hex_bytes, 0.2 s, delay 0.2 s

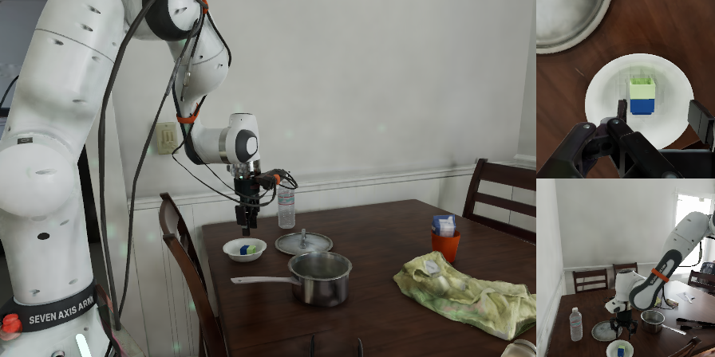R -71 379 994, 2 100 1, -30 2 -95, 56. Camera 476, -1 22 98, 100 4 0

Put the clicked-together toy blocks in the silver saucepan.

8098047FF8037FD80A541
